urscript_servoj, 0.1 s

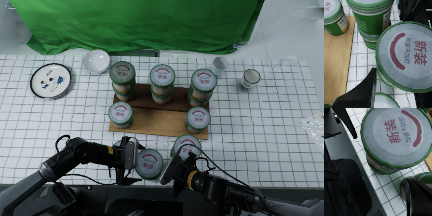R joints 75 57 -38 -21 38 18, 104 -71 168, 31 48 -82, 90 -43 8, 0. L joints -43 65 -43 -38 48 68, 118 38 176, -2 -66 -75, -100 4 -1, 97. Camera 12 -29 938, 38 0 -93, 4 -100 2
servoj([1.3102, 0.9869, -0.6672, -0.3643, 0.6658, 0.3146]) # right
rq_move(255) # right
servoj([-0.7566, 1.1402, -0.7589, -0.6614, 0.8462, 1.1924]) # left
rq_move(3) # left

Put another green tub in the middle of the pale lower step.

servoj([1.3050, 1.0345, -0.6592, -0.3719, 0.6199, 0.3288]) # right
servoj([-0.8291, 1.2060, -0.7595, -0.6644, 0.7476, 1.1614]) # left
